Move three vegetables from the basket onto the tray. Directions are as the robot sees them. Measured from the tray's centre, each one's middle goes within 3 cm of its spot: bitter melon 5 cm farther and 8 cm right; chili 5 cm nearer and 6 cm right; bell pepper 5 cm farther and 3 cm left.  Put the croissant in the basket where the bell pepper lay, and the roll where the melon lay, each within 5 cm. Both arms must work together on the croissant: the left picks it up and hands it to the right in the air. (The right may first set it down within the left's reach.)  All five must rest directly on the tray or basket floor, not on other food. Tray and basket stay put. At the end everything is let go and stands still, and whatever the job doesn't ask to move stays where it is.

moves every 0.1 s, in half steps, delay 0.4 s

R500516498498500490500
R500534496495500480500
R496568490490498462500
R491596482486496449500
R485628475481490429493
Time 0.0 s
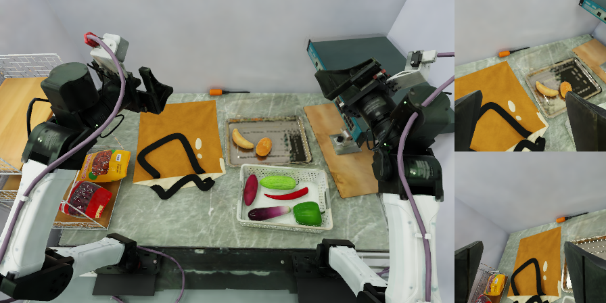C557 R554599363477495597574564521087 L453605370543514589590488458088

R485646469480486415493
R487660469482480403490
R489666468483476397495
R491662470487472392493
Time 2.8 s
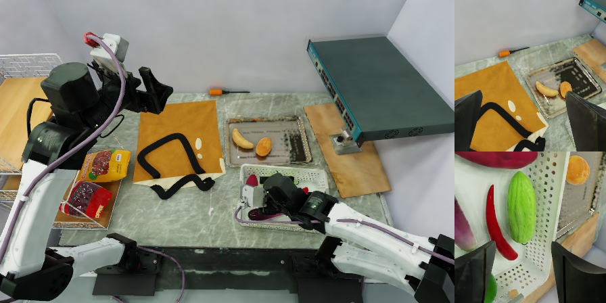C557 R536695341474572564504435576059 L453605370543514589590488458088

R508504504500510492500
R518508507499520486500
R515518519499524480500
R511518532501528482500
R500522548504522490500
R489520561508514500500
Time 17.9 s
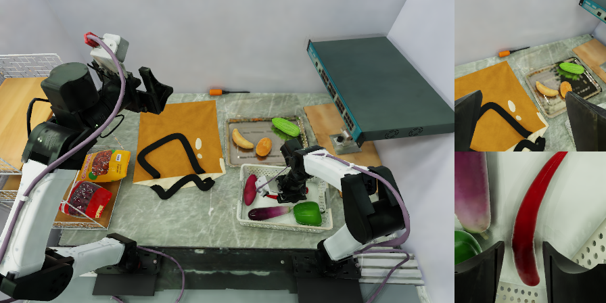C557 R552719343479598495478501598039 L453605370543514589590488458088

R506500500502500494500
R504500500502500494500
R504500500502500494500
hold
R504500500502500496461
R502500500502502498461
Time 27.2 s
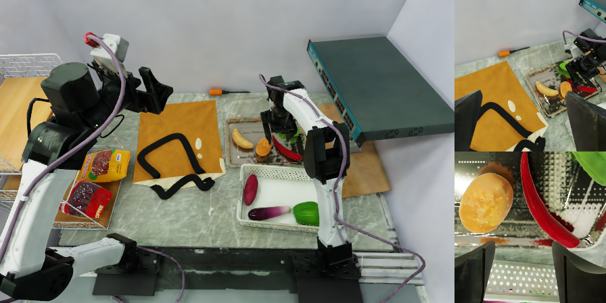C557 R542705396505598519600494506062 L453605370543514589590488458088

R477500525518534499500
R487502521514518497500
R493502520512512497500
R495502520510506498500
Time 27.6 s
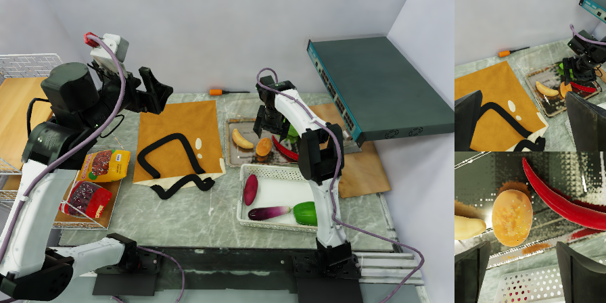C557 R535704398514596524593496463070 L453605370543514589590488458088

R495502518510504496500
R497502518508502496500
R497502518508502496500
R495502516508502498500
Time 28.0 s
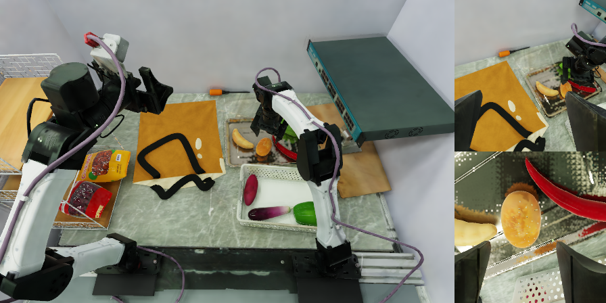C557 R533704399516595525589498454070 L453605370543514589590488458088

R495502514506500498500
R496502510
R500502504
R502500502
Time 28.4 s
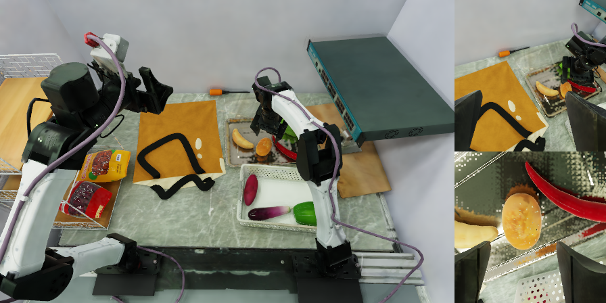C557 R533704400517595527588498452070 L453605370543514589590488458088

hold
hold
hold
R496506490488496511500
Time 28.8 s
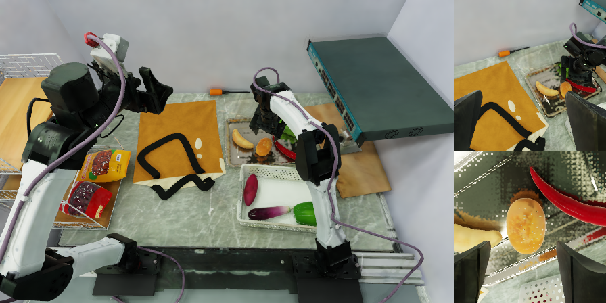C557 R533705402518594529588498452070 L453605370543514589590488458088

R491512480479492519500
R491528482473492525500
R495542480467490530500
R503550486473494521500
R504548490483496515500
R499542488488496511500
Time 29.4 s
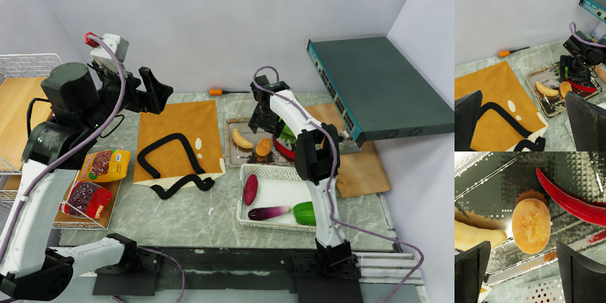C557 R531705403514595528588501453070 L453605370543514589590488458088

R493538488492494508500
R493544484492494506500
R495550480490494504500
R497544478488494505500
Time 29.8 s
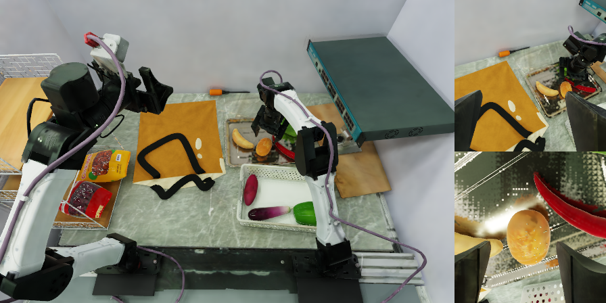C557 R533711403507598520588503452070 L453605370543514589590488458088

R497538476488494505500
R497528478490494504500
R497524478490494504500
R497518480490494504500
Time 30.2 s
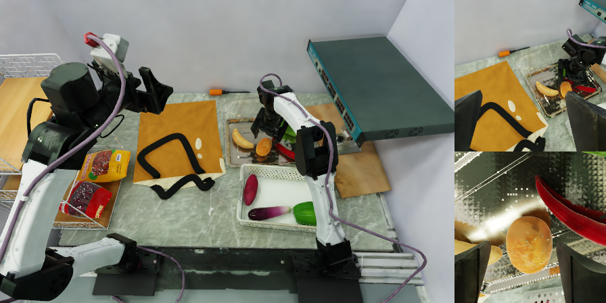C557 R533714404506598520588504452070 L453605370543514589590488458088

R495516480492494504500
R495516480490494504500
R497516480490496504500
R497512482492496504464
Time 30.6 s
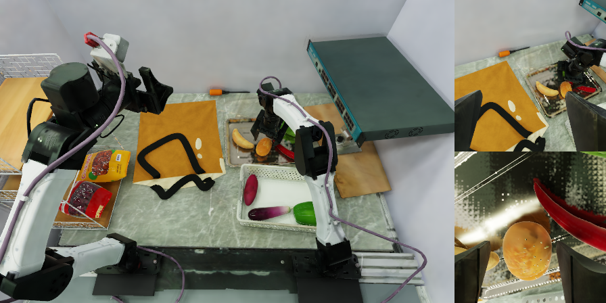C557 R533717403507598519588503452070 L453605370543514589590488458088

R499510484492498502464
R499506488496498502474
R502502494498500500489
R502502494498500500489
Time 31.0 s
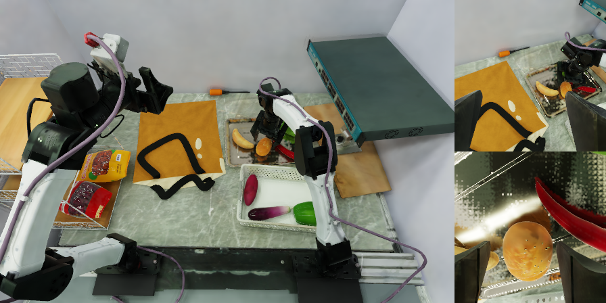C557 R532718402505598518588504454065 L453605370543514589590488458088

R504498494498500500489
R504494490496500500490
R505490486494500498490
R507476484494500496490
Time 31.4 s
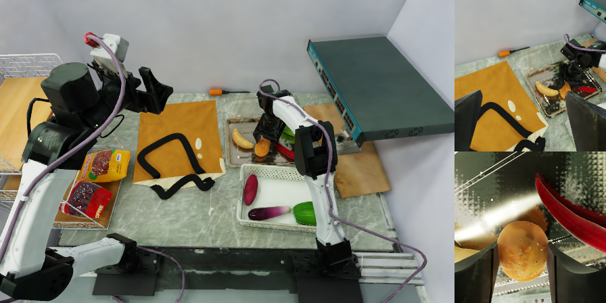C557 R532719401504599516589504454046 L453605370543514589590488458088

R507460484494500496490
R505442486494500496490
R504426494
R499426512506500500490
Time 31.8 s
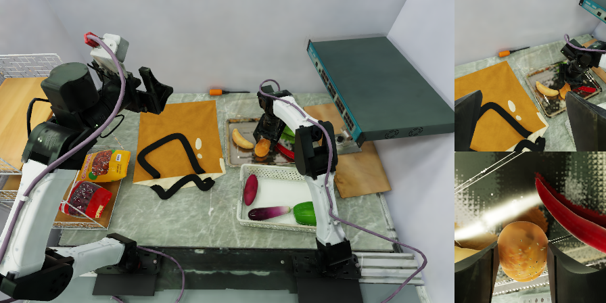C557 R532719401503599516589504455046 L453605370543514589590488458088

R497440520510502502490
R499466512506502500490
R500474510
R499474512506502500490
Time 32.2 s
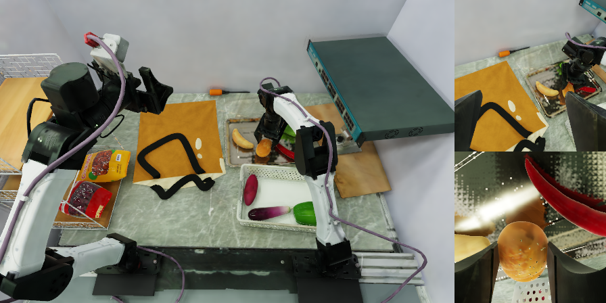C557 R533714399504599512589501455046 L453605370543514589590488458088

R499478514508502502490
R499478514508502502490
R499480514508502502490
R499480514508502500490
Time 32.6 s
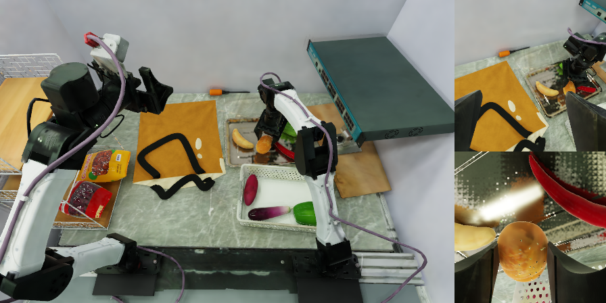C557 R533711399504599512589502455046 L453605370543514589590488458088

R499480512506502500490
R500484510
R502492504
R504500498
R504502496
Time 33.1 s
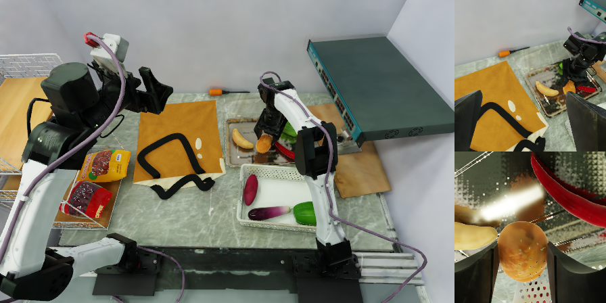C557 R532710399504599513589502455046 L453605370543514589590488458088

hold
hold
hold
hold
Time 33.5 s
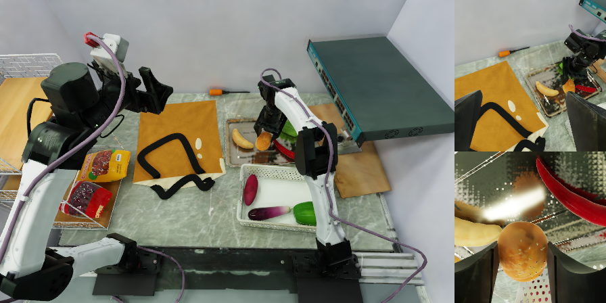C557 R532708401503599515589504455046 L453605370543514589590488458088

R504492494500496498490
R504484490498492498490
R505470482496476498490
R505454478498460496490
R505444472500434494490
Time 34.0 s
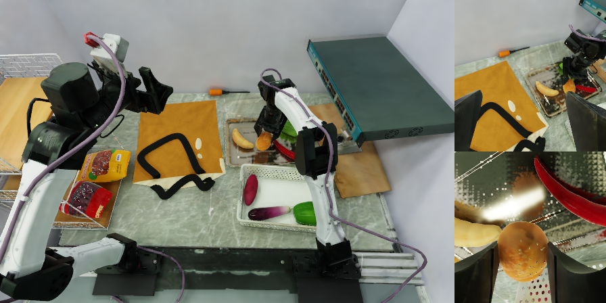C557 R532708401504599515589503454046 L453605370543514589590488458088

R502440466500412494490
R500442454500392494490
R496442446502378494490
R493450434498372494490
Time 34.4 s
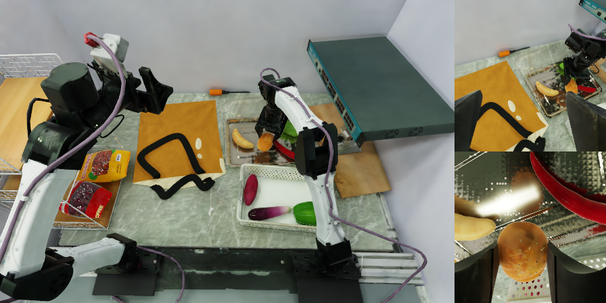C557 R533706399505599513592500461046 L453605370543514589590488458088

R491460434496370496490
R489470440496370498490
R489478442496370500490
R489478442496370502490
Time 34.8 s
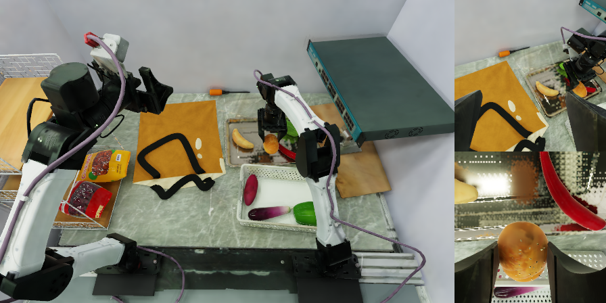C557 R536701392505599511600495504046 L453605370543514589590488458088

R485476445498370504490
R483476445498370506490
R481478443496370508490
R481480443494370508490
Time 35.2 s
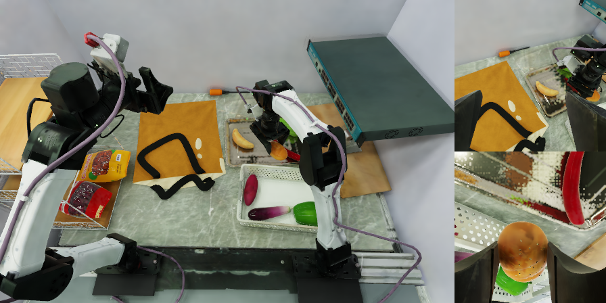C557 R538698382504600507585493552046 L453605370543514589590488458088

R483482441494370508490
R483486437492370510490
R483486433492370510490
R481488435493374512490
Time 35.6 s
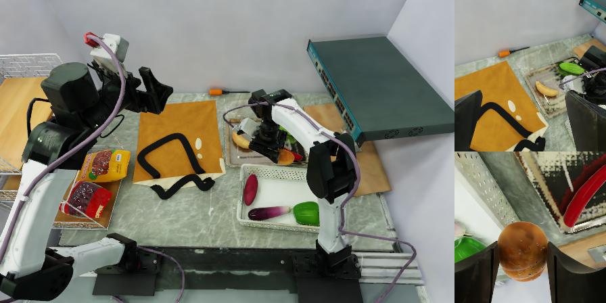C557 R539695372503600504543496590046 L453605370543514589590488458088

R479490435493376512490
R477504445495392514490
R476518451497404514490
R474544465499428514490
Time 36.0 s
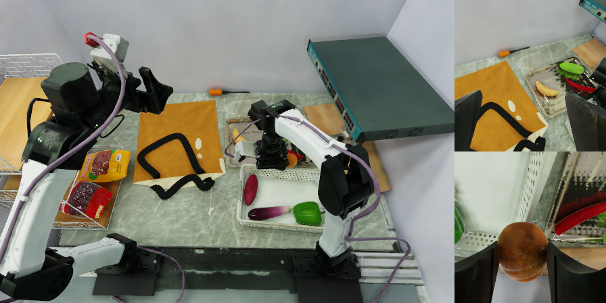C557 R540693363502600500487500599046 L453605370543514589590488458088

R471562479503448516490
R470582493503468516490
R470594499503482514490
R472592499503488514490
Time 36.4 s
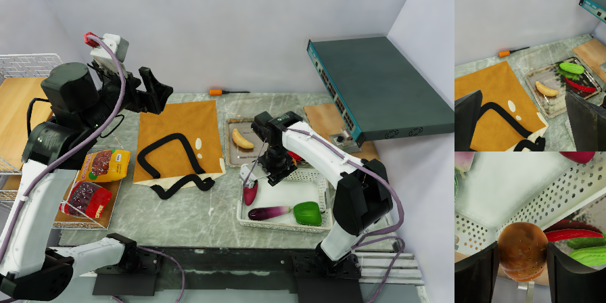C557 R541691355500600498441502581046 L453605370543514589590488458088

R476592495498490510490
R480584491494490508490
R481574489492492506490
R483554489492492506490
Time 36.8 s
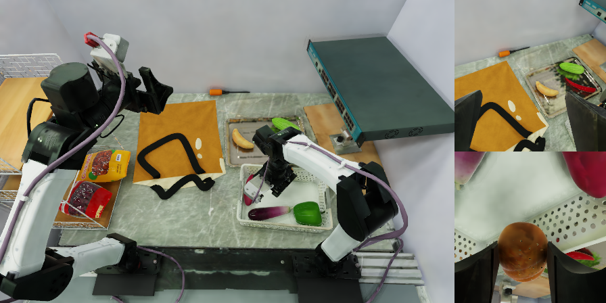C557 R541701352499600498428501570046 L453605370543514589590488458088

R485540485492492506490
R485530485492492506490
R485526485492492506490
R485524485492492506490
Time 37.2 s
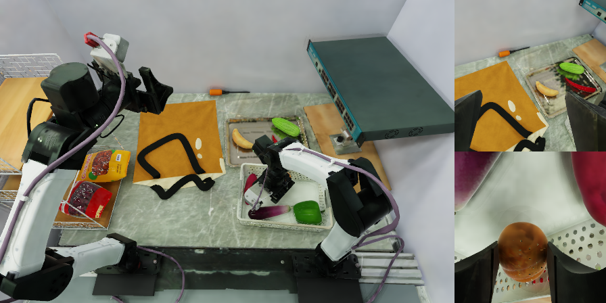C557 R541713351500600497428502569046 L453605370543514589590488458088

R485524483492492506490
R487524483492492506490
R487522483492492506490
R487518485492492504490
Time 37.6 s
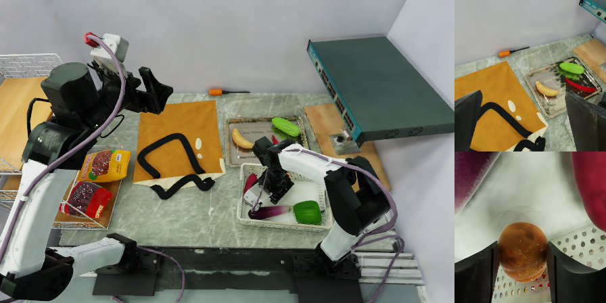C557 R541714351499600497428501569046 L453605370543514589590488458088

R490512490494494504490
R494506492
R500502496
hold
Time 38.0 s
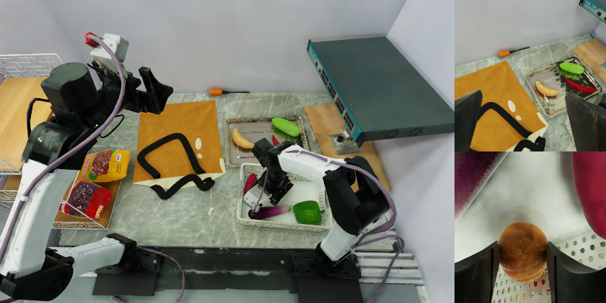C557 R540716351498600496427501568046 L453605370543514589590488458088

hold
hold
hold
hold
